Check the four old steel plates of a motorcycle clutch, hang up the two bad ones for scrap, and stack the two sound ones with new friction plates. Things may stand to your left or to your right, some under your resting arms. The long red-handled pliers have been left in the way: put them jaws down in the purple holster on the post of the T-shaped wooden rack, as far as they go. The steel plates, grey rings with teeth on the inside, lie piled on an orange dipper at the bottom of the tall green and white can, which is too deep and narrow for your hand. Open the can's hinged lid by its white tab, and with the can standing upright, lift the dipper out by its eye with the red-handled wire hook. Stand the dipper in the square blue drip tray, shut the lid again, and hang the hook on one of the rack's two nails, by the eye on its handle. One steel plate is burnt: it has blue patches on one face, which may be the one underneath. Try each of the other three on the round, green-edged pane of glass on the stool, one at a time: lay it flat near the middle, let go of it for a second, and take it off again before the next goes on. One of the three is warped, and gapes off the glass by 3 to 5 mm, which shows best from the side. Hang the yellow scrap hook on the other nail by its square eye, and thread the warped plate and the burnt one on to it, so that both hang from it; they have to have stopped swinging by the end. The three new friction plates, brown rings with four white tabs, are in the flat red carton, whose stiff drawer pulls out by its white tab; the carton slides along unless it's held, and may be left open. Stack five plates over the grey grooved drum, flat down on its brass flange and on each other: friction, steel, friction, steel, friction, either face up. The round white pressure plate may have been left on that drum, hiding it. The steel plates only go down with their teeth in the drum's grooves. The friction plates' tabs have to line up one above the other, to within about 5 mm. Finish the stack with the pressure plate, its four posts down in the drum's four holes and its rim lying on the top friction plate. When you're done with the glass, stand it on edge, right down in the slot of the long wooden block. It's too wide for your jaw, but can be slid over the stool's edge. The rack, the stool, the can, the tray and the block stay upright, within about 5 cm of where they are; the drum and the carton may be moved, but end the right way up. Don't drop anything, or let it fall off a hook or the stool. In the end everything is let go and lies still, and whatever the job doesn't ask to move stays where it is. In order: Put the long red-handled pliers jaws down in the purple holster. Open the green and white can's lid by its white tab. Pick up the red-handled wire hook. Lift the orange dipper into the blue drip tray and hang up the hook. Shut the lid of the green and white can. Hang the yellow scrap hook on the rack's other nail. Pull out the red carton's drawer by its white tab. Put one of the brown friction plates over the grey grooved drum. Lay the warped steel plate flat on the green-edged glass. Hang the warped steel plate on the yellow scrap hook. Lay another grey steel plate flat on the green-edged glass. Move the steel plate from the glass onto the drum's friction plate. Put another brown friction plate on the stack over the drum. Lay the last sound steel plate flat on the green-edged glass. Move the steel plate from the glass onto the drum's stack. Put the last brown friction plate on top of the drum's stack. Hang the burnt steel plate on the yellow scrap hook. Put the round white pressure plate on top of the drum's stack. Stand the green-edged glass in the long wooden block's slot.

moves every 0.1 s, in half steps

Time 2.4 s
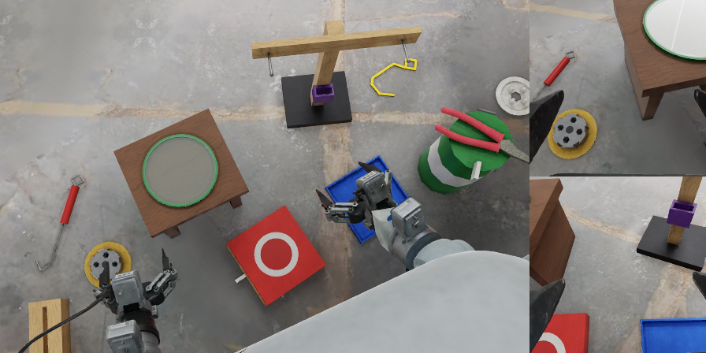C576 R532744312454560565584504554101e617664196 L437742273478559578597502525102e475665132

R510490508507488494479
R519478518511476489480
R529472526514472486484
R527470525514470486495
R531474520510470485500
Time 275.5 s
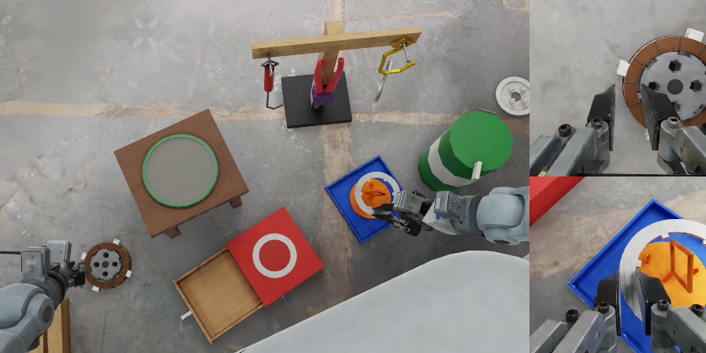C576 R559784300439578516525500597014e639642282 L396786271496594533600503504024e389645188

R489418500 L526434505503484486520
R493410512496504509490 L533430510504482484532
R499400521492508516490 L534432511504480484522
R508398529491510518490 L543434516505482481514
R508398529491510518490 L552436520504484478500
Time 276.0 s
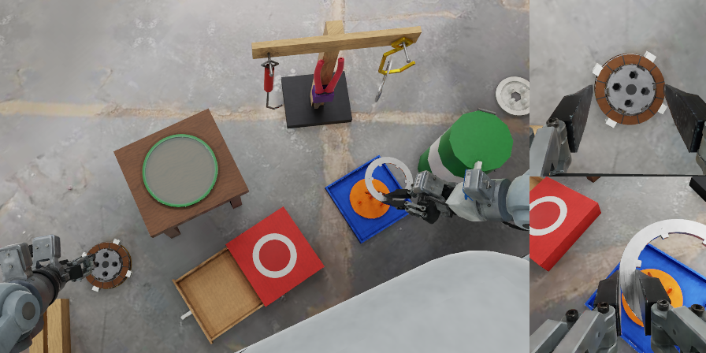C576 R560761304432572515531509595014e644624282 L403769273505593536597487522059e388636181

R505402532492508516490 L564440528504486474500
R502404535490508515490 L574440536502488471500
R497420535491506512490 L569450537502490473500
R496434533495504509490 L561458536503494475500
R495440530493504508490 L563464532503496475500
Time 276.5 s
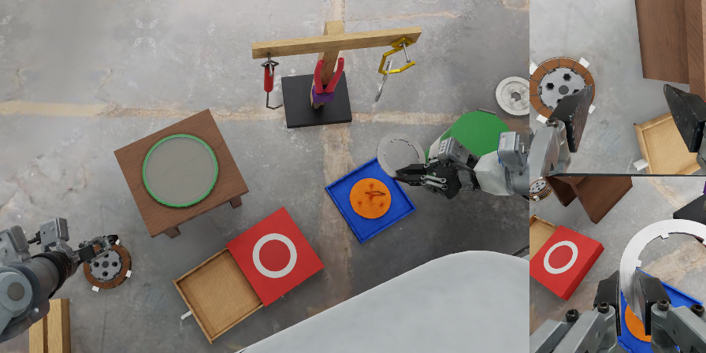C576 R561742312426566514535521591014e645609281 L419757280523589538588464531059e387634181

R497462520496504505490 L539478521501498485500
R495464524496502505490 L541478522501498485500
R493456525492502505490 L554472527501496481500
R494446538493504506490 L564466535502494477500
R493462525496502505490 L543476523501496485500
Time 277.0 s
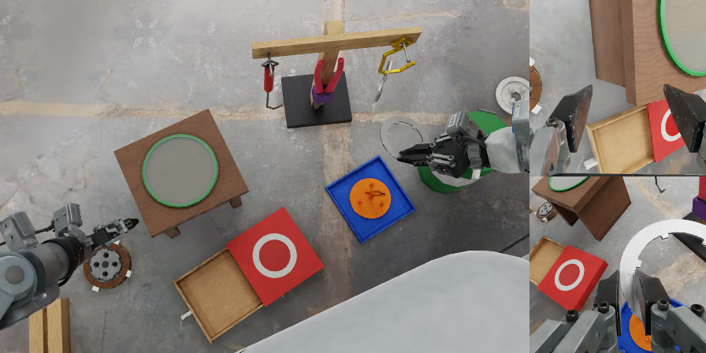C576 R561732317424563512537528589014e645603280 L431751286535585540580451535059e387636182

R493464523496502505490e494478504 L542478520501498485500
R493456529492504505490e494474504 L555470525501496479500
R496450533492504505490 L565466533503496475500
R498466523 L541478522501498485500
R506472524495502502490 L539478521501498485500
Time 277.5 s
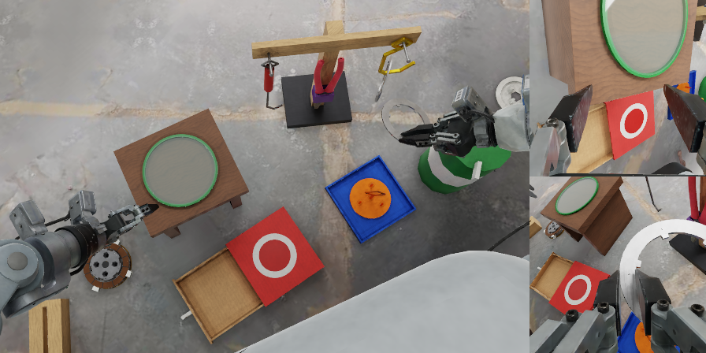C576 R559723324421561511538534586014e645598280 L442744292547578542570438536059e387638185

R511468528492504504490 L550472525501496479500
R515464540492506504490 L561466531501494475500
R512476526495504502490 L537480520501496485500
R527488525495504502490 L537480520501496485500
R542496524492508504490 L552472526501496481500
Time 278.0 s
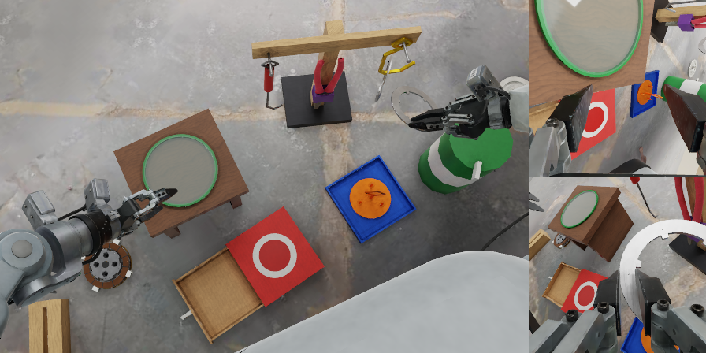C576 R562717329419559509540543581014e644596279 L453738298557569545557428539059e388641187

R554498533490510503490 L563468530500496477500
R538502519493506502490 L540480519501496485500
R538508523495508502490 L538480519501496485500
R542512524493508506490 L551474523500496478500
R555520531492510505490 L564468528501496475500
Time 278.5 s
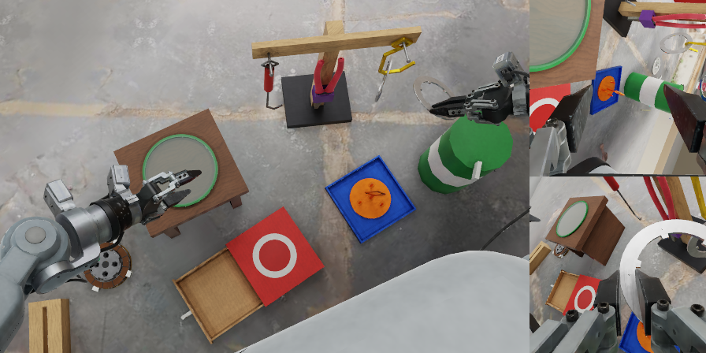C576 R574717336417555511544550575014e645601280 L468729305568556548539417540059e389646192

R541516522495508502490 L539482517501496485500
R525518537497508507490 L515496506
R514522554496510516490 L504502500e495490509
R511518549498510510490 L504500500e494488511
R507514556503508510490
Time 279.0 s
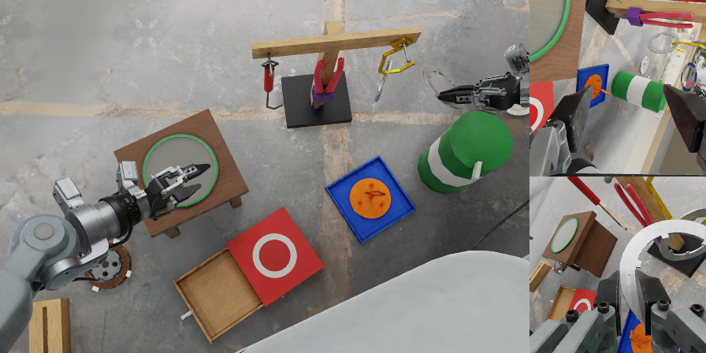C576 R578722345414549515544557569014e645613282 L471728307569553549535416540059e389647194

R493512559503508516490
R491518559503508516490
R501508537504506508490
R501504532504506506490
R497506531502504507490
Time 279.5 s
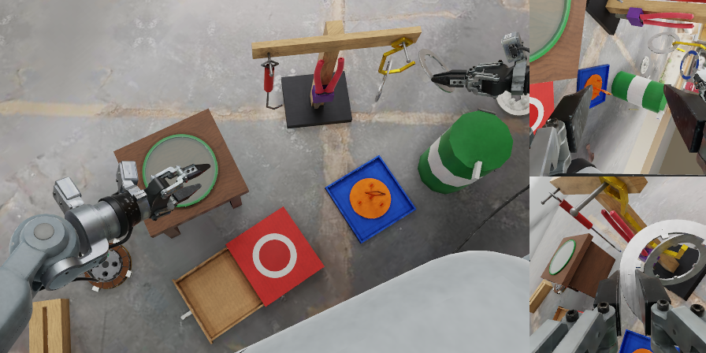C576 R577726355410540520542560568014e644625283 L471728307569553549535416541059e389646194

R493508529501504509490
R498504527502504507490 Le495490509
R500502523 Le495488509
R499500521503502503490
R497500518502502505490
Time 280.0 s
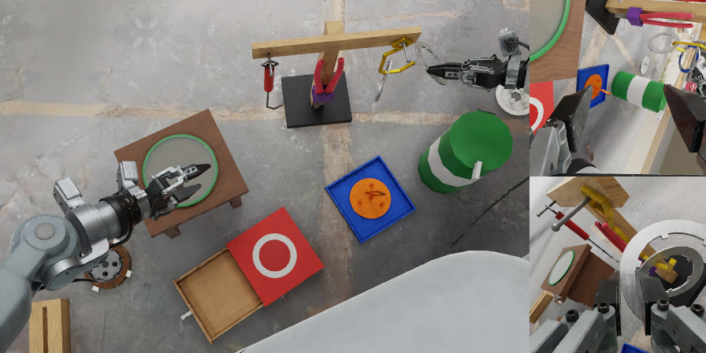C576 R576727360409535522541562567014e642633284 L471728307569553549535416541059e388645195

R497502518
R499500521500502504490
R499496515e498518495
R500498506e501510492
hold
